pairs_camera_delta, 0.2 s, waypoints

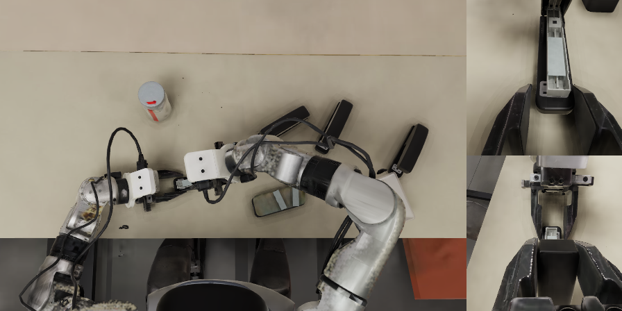R -71 42 768, -71 26 65, -21 -96 17, 26. L -110 60 844, 88 -8 48, 18 97 -16, 29. Camera 855, 3 -16 -99

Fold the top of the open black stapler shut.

R: position x=-19 y=+3 z=+19 rotation rx=+0.1 ry=+0.3 rz=-0.1 grip=-5 | L: grip=-29
